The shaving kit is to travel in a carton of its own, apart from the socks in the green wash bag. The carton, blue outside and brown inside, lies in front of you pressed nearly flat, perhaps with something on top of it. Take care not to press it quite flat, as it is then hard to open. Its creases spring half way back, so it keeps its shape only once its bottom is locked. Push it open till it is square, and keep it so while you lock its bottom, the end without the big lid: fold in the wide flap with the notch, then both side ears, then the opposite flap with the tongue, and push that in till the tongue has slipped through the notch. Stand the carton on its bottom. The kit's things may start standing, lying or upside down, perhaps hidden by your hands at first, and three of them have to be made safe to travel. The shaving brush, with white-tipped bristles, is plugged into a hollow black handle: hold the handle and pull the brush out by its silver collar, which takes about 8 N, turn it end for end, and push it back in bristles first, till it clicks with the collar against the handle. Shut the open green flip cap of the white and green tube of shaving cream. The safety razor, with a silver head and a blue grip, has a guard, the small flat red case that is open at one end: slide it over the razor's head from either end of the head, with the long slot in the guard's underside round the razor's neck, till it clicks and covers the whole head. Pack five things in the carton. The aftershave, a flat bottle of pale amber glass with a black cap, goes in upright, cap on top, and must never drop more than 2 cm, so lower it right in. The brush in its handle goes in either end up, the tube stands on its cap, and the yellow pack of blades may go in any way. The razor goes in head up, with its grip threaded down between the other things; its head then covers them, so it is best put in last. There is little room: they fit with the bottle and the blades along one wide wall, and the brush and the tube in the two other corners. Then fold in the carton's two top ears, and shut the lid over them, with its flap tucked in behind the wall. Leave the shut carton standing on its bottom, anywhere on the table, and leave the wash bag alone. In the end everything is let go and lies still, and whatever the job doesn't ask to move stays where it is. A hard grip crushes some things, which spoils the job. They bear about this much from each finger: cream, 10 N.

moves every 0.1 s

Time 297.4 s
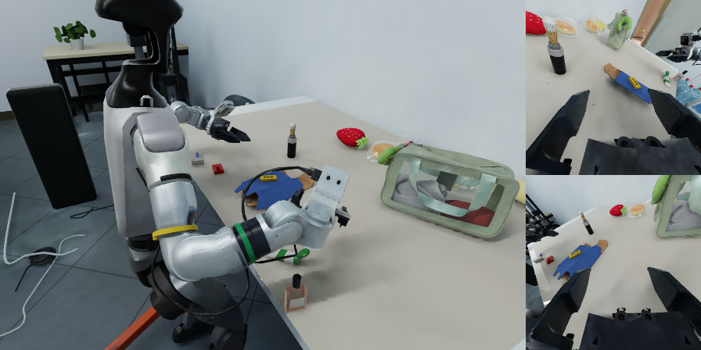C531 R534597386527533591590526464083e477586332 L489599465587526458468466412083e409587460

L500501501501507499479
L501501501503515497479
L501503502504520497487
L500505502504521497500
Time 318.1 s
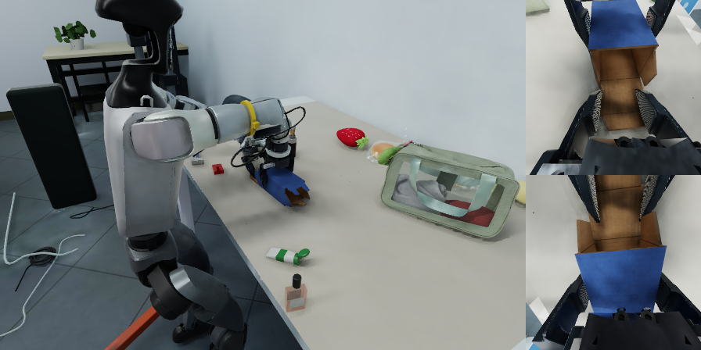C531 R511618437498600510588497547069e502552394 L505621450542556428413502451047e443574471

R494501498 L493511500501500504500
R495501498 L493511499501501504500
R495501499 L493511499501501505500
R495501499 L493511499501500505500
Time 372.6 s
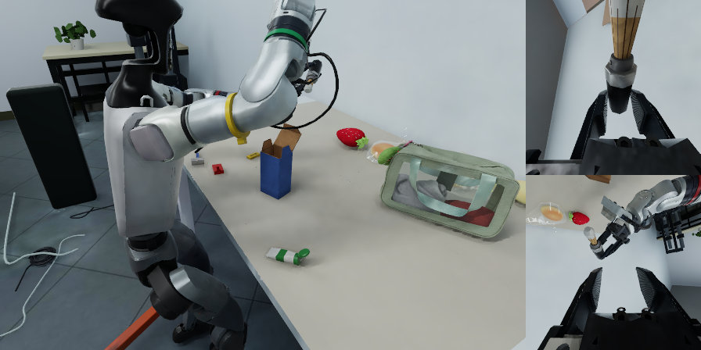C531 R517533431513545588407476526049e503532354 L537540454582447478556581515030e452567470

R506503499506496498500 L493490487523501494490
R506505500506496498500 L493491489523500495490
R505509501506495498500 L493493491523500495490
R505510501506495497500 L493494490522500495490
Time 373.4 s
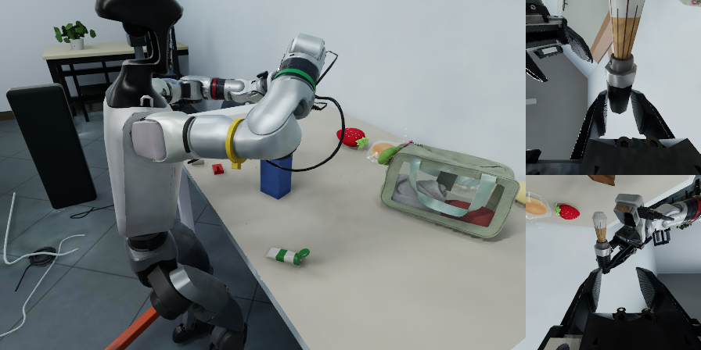C531 R521543431504532595404473513049e505542349 L531541442576464446564557551030e450559473

R501510501505496497500e502515496 L495499500514500497490
R500507501505496497500 L496498500512500497490
R500506501504496497500 L496498501512499496490
R502511500504497498500 L495497501513499496490
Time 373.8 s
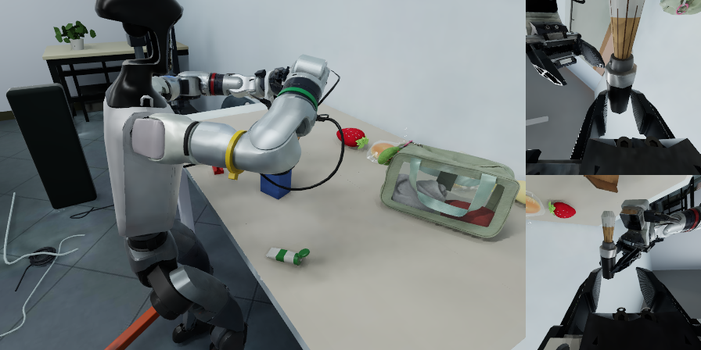C531 R522547431500526596404474507049e506547348 L530543440574473438566547559030e449557474

R501506500503498497500 L497496503508499496490
R500505500502498498500 L498495503507499497490
R500504500502498498500 L498494504506499497490
R501507499502498498500 L498494504507498497490
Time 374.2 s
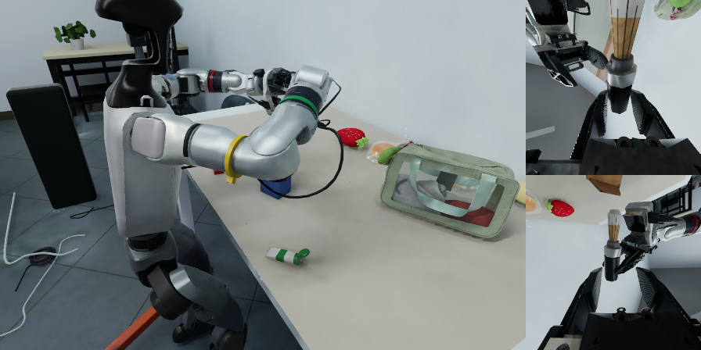C531 R523549431499524597403474505049e505549347 L528545438573480435567540563030e448555474

R500508500502498498500 L498494503507499496490
R500508500502498498500 L498494503508499496490
R499505500502498498500 L499494504506498496490
R499503500 L500493506503498497490
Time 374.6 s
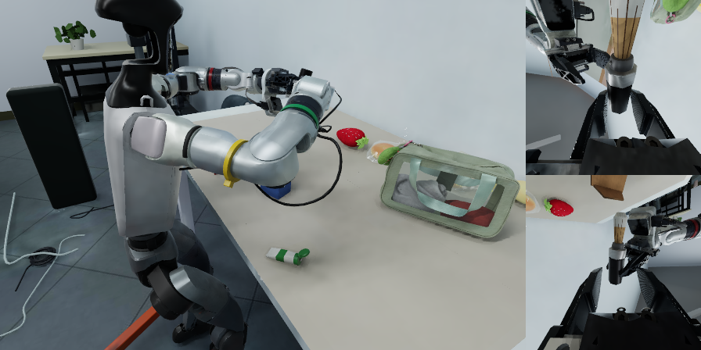C531 R523551431498521598403475503049e505551346 L527546437572485432568533565030e447554475

R498501501 L501491506500498497490
R498501500 L501490508499498497490
R498501500 L501490508498497497490
R498501500 L501490507498497497490
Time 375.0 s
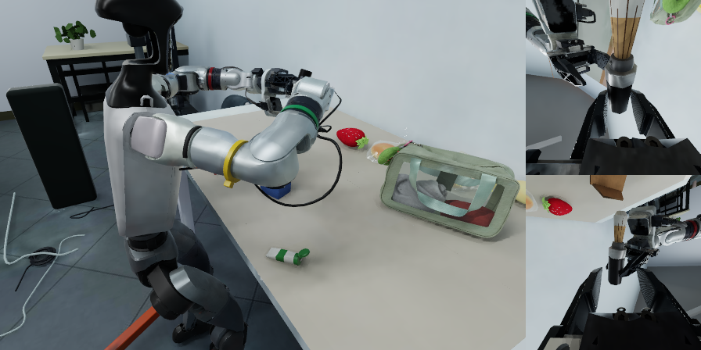C531 R523551431497521598403476502049e505551346 L527546437572485432568532565030e447553475

L502491507498498497490
L501493505
L501497503
hold
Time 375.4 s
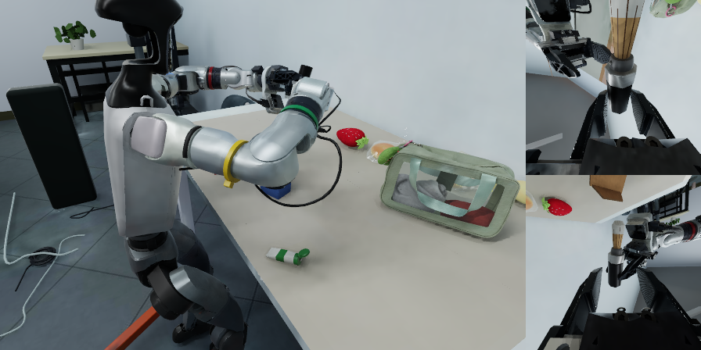C531 R523552431497521598403476502049e505552347 L528544439573483433568532566030e447553475

hold
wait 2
R501504507501501501500
R501509514502501502500
R501509519
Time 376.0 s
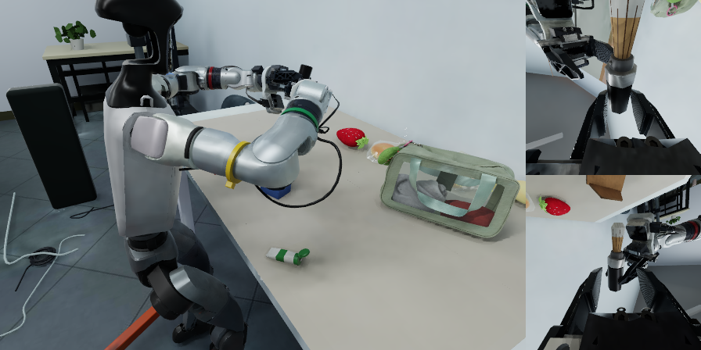C531 R522553434496519598403475501049e506553348 L527544438572483433568532566030e447553475

R501509518
R502506517
R502503517
R501501512
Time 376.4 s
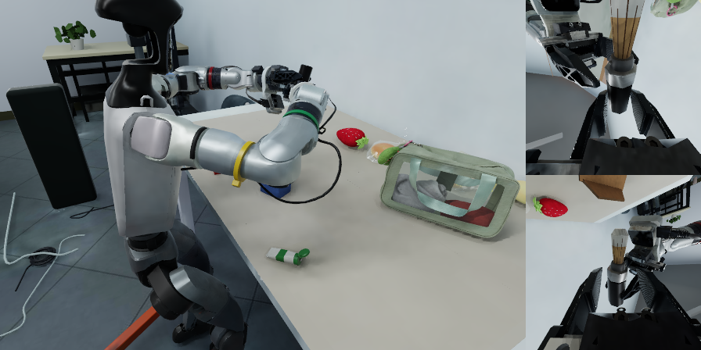C531 R522555440497519598403474502049e508555353 L528544438572483433568532566030e447553475

R502501505
R501499501501501499460
R500499501501500499460
R500499501500500499464
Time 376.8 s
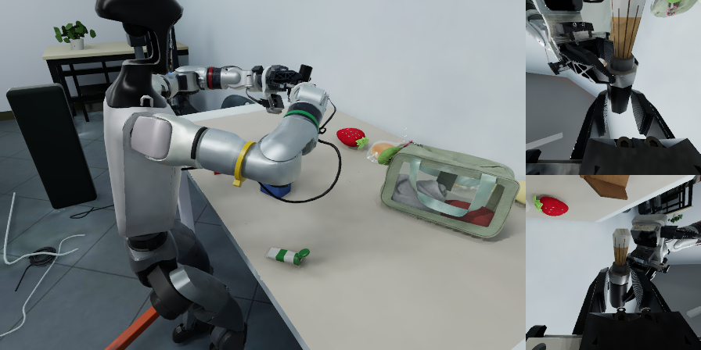C531 R523555441498519598403474502030e508555353 L528544438572483433568532566030e447553475

R500499501500500500470
R499500501500500500470
R499500501500500500470
R498503500 L500497500
R498505500 L501494501
